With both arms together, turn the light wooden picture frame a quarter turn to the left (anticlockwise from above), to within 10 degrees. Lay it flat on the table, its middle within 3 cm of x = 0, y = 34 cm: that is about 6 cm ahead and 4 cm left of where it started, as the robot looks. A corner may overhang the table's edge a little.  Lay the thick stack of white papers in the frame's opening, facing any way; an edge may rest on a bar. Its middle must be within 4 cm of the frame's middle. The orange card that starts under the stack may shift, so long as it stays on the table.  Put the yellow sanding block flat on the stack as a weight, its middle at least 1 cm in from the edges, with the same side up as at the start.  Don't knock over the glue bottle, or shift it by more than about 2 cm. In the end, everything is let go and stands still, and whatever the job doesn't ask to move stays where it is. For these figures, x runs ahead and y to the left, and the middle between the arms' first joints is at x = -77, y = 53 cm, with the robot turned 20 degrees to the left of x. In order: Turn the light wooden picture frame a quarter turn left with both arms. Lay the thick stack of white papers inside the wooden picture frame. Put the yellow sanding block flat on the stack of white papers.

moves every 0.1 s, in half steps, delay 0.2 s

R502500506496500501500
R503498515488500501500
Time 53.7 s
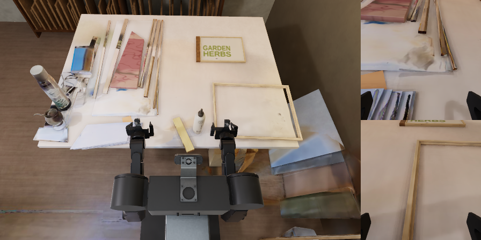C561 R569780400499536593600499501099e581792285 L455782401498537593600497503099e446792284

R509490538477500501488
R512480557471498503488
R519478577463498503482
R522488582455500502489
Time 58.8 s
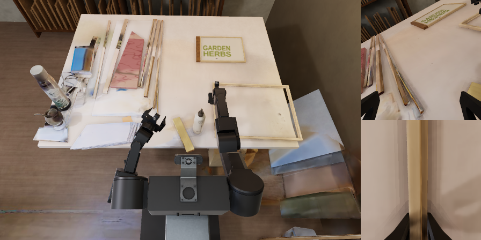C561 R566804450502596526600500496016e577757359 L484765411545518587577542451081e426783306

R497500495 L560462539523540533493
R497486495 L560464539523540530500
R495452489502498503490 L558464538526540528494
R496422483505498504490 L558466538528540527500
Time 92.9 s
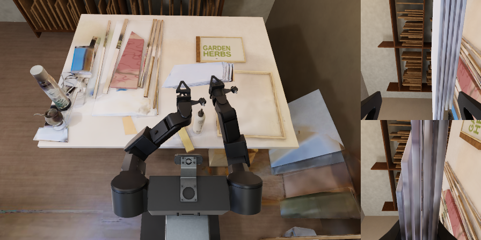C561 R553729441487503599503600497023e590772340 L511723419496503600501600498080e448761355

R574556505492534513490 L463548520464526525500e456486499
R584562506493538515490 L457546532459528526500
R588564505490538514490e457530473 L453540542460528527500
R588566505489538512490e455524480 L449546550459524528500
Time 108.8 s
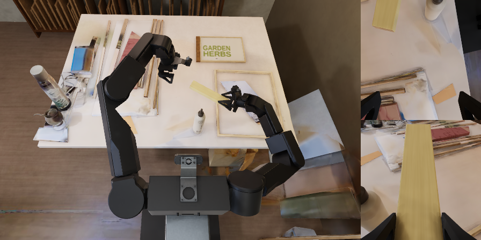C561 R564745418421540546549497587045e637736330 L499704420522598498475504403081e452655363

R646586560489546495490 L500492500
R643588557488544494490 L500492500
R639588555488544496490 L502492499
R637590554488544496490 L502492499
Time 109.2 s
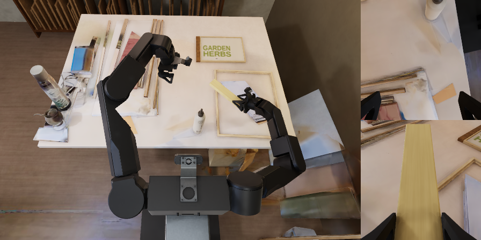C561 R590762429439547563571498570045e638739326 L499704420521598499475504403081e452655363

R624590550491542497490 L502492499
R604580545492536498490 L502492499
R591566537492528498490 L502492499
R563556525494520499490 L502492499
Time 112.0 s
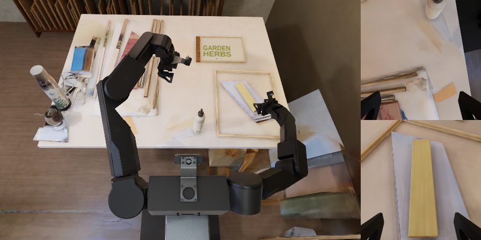C561 R627776434468555577593500538072e640739321 L499703420521598499475505403081e452654362

R514496495
R514496495
R514496495
R511496495
R508500497
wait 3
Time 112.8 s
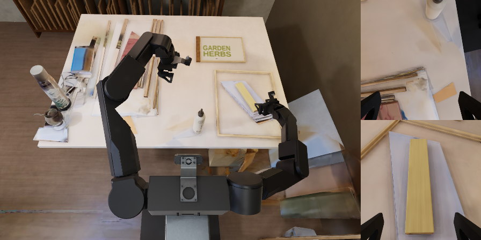C561 R629776433469555577593500537072e640739320 L499703420521598499475505403081e452654362

hold
hold
hold
hold
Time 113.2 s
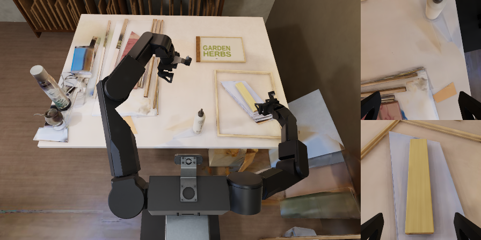C561 R629776433469555577593500537072e640739320 L499703420521598499475505403081e452654362

hold
hold
hold
hold
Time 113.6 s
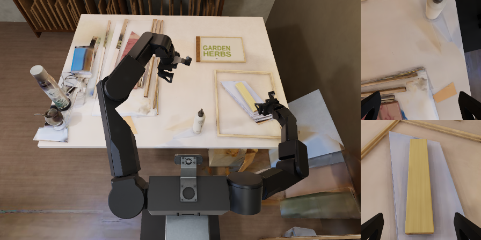C561 R629776433469555577593500537072e640739320 L499703420521598499475505403081e452654362

hold
hold
hold
hold
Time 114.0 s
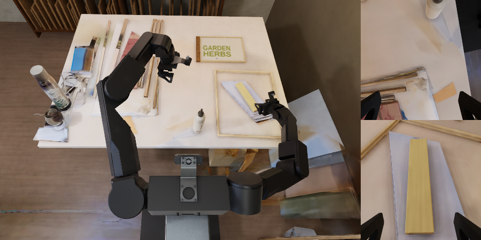C561 R629776433469555577593500537072e640739320 L499703420521598499475505403081e452654362

done
